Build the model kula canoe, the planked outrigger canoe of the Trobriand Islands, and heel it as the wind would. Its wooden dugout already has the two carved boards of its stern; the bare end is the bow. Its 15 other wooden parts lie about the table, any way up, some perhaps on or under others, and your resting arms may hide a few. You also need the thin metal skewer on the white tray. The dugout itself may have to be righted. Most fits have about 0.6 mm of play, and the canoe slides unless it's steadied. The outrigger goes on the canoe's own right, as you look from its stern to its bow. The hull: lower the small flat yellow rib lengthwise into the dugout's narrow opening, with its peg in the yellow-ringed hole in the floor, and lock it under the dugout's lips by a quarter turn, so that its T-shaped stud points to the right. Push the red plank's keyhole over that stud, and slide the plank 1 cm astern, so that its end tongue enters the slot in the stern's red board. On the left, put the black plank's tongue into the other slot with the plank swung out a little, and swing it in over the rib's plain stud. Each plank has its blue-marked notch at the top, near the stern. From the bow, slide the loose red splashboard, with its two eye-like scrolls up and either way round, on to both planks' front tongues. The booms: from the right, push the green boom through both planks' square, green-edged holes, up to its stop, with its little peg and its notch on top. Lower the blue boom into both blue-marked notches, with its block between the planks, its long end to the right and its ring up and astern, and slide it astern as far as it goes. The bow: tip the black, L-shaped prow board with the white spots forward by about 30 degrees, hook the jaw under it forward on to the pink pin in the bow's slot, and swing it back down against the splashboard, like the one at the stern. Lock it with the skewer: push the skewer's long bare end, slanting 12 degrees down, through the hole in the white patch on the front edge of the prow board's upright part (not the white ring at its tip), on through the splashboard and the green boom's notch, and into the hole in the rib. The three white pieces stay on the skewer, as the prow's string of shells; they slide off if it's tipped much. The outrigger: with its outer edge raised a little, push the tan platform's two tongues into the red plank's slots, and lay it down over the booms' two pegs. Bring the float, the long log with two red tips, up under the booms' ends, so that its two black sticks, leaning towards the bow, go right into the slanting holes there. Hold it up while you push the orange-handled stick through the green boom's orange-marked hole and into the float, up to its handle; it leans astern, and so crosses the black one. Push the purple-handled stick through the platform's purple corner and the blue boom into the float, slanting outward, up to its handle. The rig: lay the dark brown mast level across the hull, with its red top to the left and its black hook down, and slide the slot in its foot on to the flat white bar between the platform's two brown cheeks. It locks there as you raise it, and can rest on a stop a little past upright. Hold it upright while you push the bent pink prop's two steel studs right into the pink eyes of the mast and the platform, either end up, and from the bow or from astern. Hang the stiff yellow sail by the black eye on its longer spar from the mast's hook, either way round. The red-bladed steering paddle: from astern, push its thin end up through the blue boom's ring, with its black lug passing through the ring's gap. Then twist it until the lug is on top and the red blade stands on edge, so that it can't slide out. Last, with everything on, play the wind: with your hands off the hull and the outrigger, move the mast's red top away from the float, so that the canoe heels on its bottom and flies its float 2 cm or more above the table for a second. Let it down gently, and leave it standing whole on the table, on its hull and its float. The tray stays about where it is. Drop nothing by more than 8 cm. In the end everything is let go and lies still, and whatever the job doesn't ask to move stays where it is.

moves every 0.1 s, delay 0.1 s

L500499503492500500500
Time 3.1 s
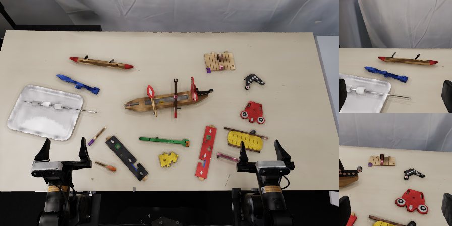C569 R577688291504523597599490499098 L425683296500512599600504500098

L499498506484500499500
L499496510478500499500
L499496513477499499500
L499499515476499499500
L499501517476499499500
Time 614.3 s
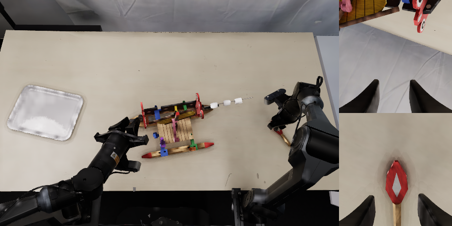C569 R614723316511599487585498552045 L482676306530547583408536513029

R502520499
R501518498
R500515498
R500509499
R500505499
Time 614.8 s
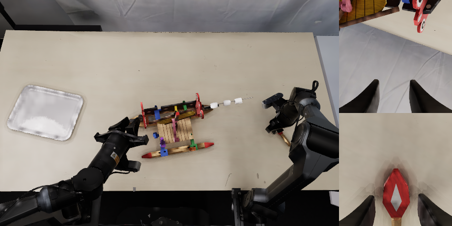C569 R615730316511599487585498553045 L482676306530547583408536513029

R500504499
R499503499
R499503499
R499503499
R499502500500501499460
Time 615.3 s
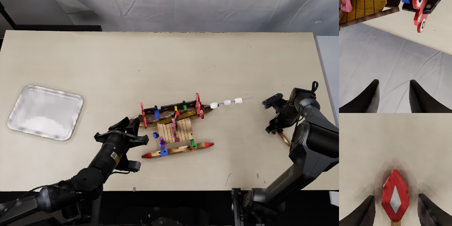C569 R615730315511599488585497553045 L482676306530547583408536513029

R499502500500500499460
R499501500500500500470
R499501500500499500472
R499501501500499500472
R499501501500500500472
R499489500
R499477500
R499478500
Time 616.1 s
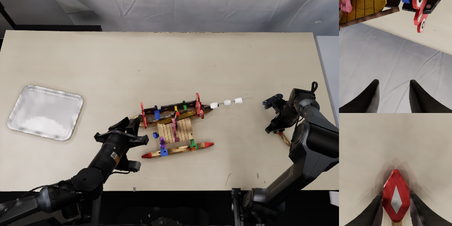C569 R615730315511599487586497552029 L482676306530547583408536513029

R500482502
R499488502
R499491503
R499491503
R499491503
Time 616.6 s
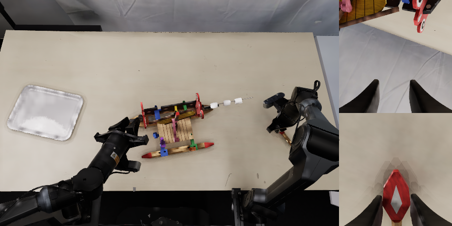C569 R615727315512598487586497552029 L482676306530547583408536513029

R500493502
R500496501
hold
hold
hold
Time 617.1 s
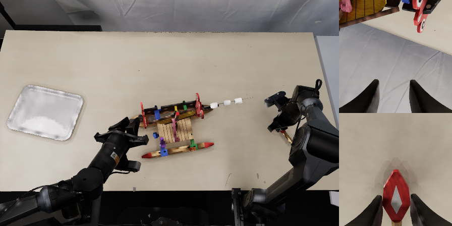C569 R615725315512599488585496552029 L482676306530547583408536513029

hold
R491487518507499501490
R482474536513499501490
R474463547518499502490
R471459548520499503490
R468457544519499504490
R467456541519499505490
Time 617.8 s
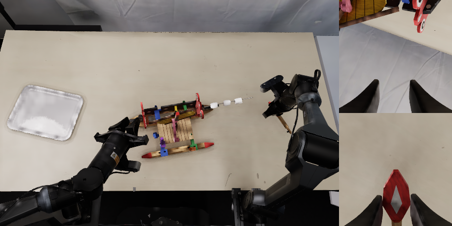C569 R607713330510599508584488553029 L482676306530547583408536513029

R465454538519499506490
R464453535518499507490
R463451531518498507490
R462450528518498507490
R460448524517497508490
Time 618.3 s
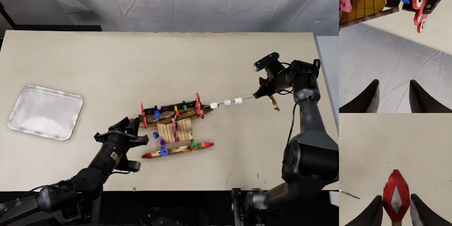C569 R592694345501594533583481552029 L482676306530547583408536513029

R459447522517497508490
R459445518517496509490
R459445514517496509490
R458445509516495510490
R456445506515495511490
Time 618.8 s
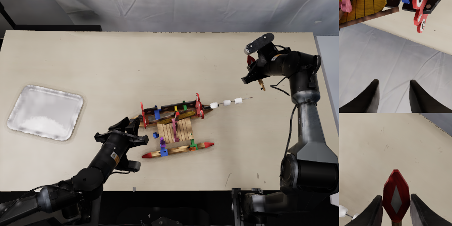C569 R574672353488583554581477554029 L482676306530547583408536513029

R454447503514494512490
R452448500513494512490
R449453495511492513490
R446457492510492515490
R449468490506492515490
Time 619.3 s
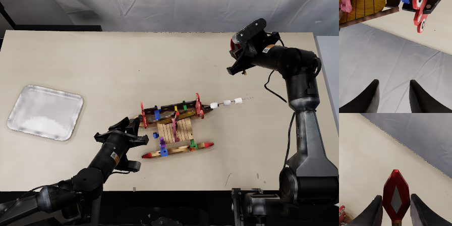C569 R554651353469569566578480559029 L482676306530547583408536513029

R454477491503492514490
R458481493502493513490
R473487496501496509490
R472495495499496509490
R468500494496495510490
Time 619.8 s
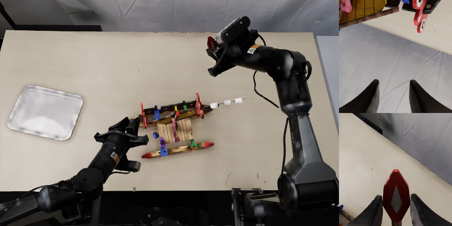C569 R536643349451560563573490567029 L482676306530547583408536513029

R461504492494494511490
R472506495495496508490
R473514496492497508490
R471521496490497508490
R465526494488495509490
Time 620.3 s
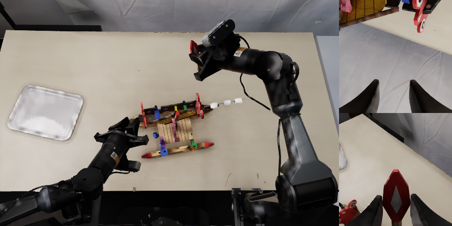C569 R523643344439557554567501574029 L482676306530547583408536513029

R476520498491497507490
R476520497490498507490
R474522495489498507490
R467526491487496507490
R465527489486496508490
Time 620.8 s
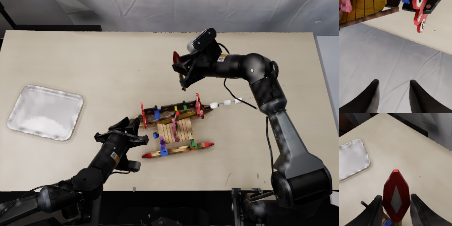C569 R511650339429558541560518578029 L482676306530547583408536513029

R465527487485497508490
R467527487485497508490
R467526486485498507490
R468526485485498507490
R470525485485498506490
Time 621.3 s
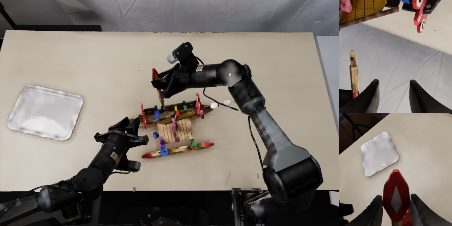C569 R496659330421557523550538578029 L482676306530547583408536513029

R480520491489500504490
R484518493490500503490
R486516494491501502490
R486516494491501502490
R488516495492501502490
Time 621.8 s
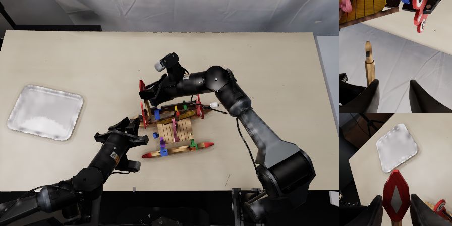C569 R488665324417554512544551574029 L482676306530547583408536513029

R491515498493501501490
R493513500494502501490
R494513500495502500490
R494512499495502500490
R494512500495502501490
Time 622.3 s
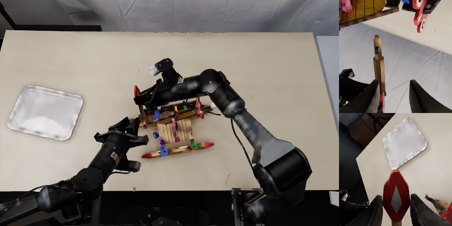C569 R484667320416553507542557571029 L482676306530547583408536513029

R494512500495502501490
R496511502496502500490
R498510504497502499490
R500509505498502499490
R500509505498502499490
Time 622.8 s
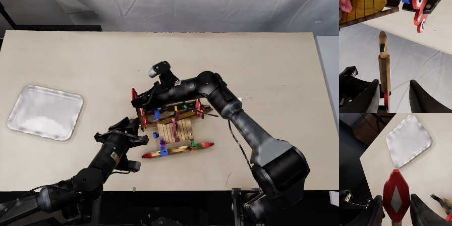C569 R482668319415552505541560569029 L482676306530547583408536513029

R500508505
R500508505
R500506505
R500504504
R501502502
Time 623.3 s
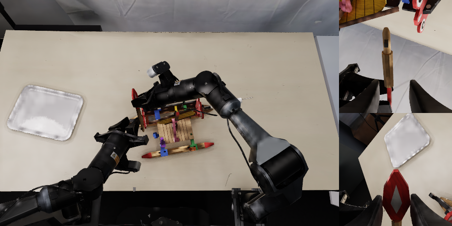C569 R482670320415553505542560568029 L482676306530547583408536513029

hold
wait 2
L504501507501499499500
L507502513
L509502515500498498500
L508500512500498497500
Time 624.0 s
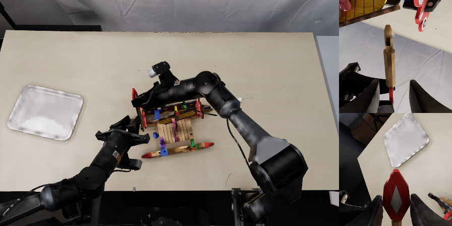C569 R482670320416553505542560567029 L483677308529547583407535513029

L506499511500499497500
L505498510500499497500
L505499510
L505499510500499497500
L504498508500499497500
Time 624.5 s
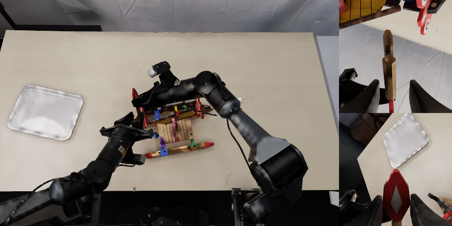C569 R482670320416553505542561567029 L485680311529547583407535512029

L504498508500499497500
L503498508
L503497507
L502496505
L502495503
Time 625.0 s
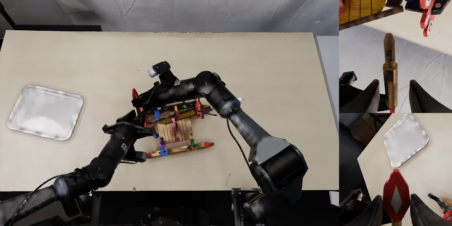C569 R482670320416553505542561567029 L486681313530547583407536513029

L501496503
L501496503
L501496503
L501496502500499498472
L500498501500499499472
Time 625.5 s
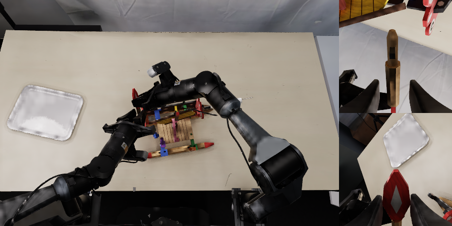C569 R482670320416553505542561567029 L487680314530547583408537512021

L500499500500500500487
L500499500500500500490
L500500500500500500490
L500500500500500500490
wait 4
R499500500500500500514
R500500500500500500512
R500500500500500500509
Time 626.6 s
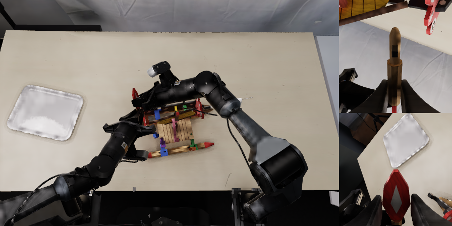C569 R482670320416553505542561567034 L487679314530547583408538512011

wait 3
R506497500
R511494500
R514492499
R513492498
R511494496
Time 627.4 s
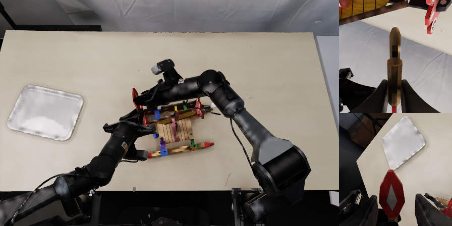C569 R485669322415553507543561567039 L487679314530547583408538512011

R510495495
R510496496
R510496496
R509496496
R506497496
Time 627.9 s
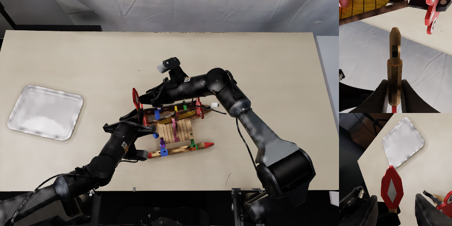C569 R489667322415552507543561567039 L487679314530547583408538512011

R504499495
R502499495
R502500496
R502500496
R502500496
R501500497
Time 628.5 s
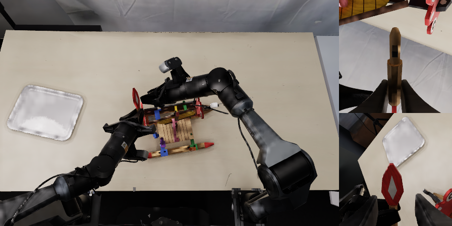C569 R490666321415553507543561567039 L487679314530547583408538512011

hold
hold
hold
hold
R514503506500505497500
R528508511500508494500
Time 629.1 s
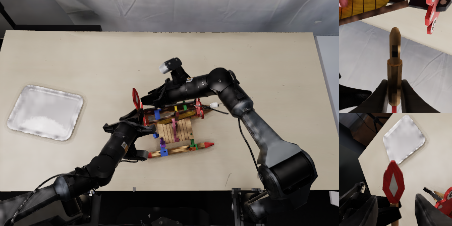C569 R490666321416553506543560567039 L487679314530547583408538512011

R537511516499511491500
R527509513500509493500
R528510512499509493500
R532511512499510493500
R539512514499513492500
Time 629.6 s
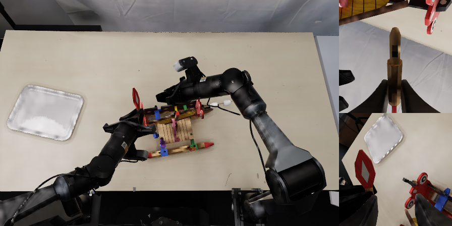C569 R503669324423562514556557560039 L487679314530547583408538512011

R529509511500510494500
R530509510500510494500
R534509510500511493500
R540511511500513492500
R530508510500510494500
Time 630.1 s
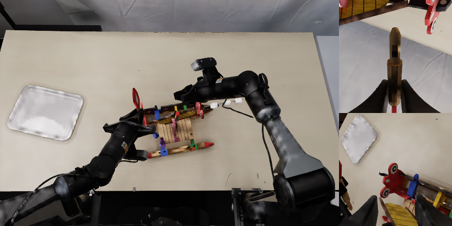C569 R517673327432569523569551551039 L487679314530547583408538512011

R531508509500510494500
R535509508500511493500
R541511507500513492500
R531508506500511494500
R531508505500511494500
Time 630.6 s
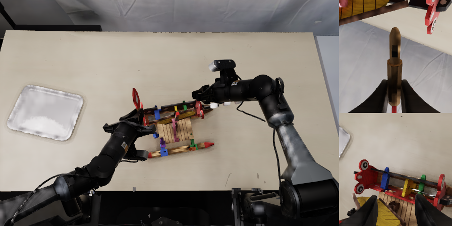C569 R532677328443576531580545539039 L487679314530547583408538512011

R535508504500512493500
R542509504500514492500
R532507504500510494500
R532507502500510494500
R536508500500511493500
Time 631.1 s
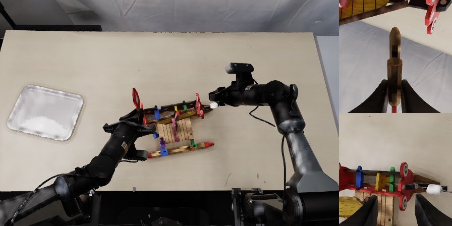C569 R545680328455581536589538526039 L487679314530547583408538512011

R542509498500514492500
R531506500501511494500
R531506499500511494500
R535507497500512494500
R542508495500514492500
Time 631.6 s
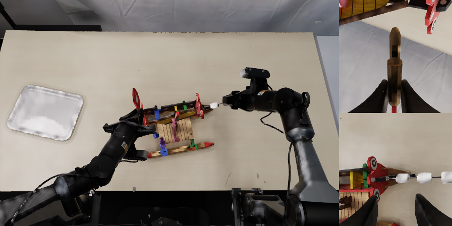C569 R559682325468586540595530512039 L487679314530547583408538512011

R530506497501510494500
R530505496500510494500
R534506493500511493500
R541507490500513492500
R543508487500515492500
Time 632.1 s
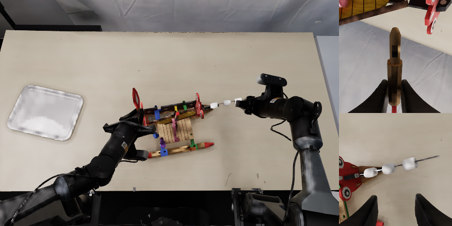C569 R572685321482589542598521497039 L487679314530547583408538512011

R543507486500515491500
R541506486500515491500
R540506484499514491500
R540506482499514491500
R537505483500513492500
